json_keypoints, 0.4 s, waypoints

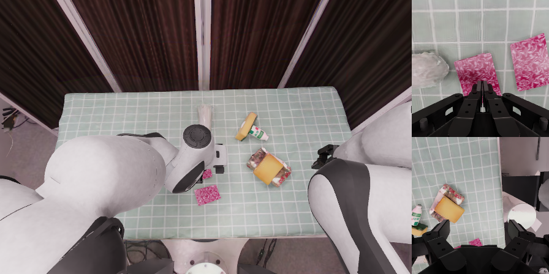R 329 -253 311, -3 2 -100, -100 4 3, 85. L 419 54 42, 2 2 -100, -100 -10 -2, 1. Camera 186 12 886, 40 3 -92, 7 -100 0
{"right": {"points": [331.7, -255.2, 431.2, 381.0, -254.5, 309.8, 276.1, -250.7, 312.6]}, "left": {"points": [417.6, 51.7, 162.3, 408.8, 52.9, 42.2, 430.1, 54.9, 42.5]}}

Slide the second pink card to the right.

{"left": {"points": [429.3, 54.5, 150.2, 419.0, 53.8, 30.2, 439.1, 55.5, 30.1]}}
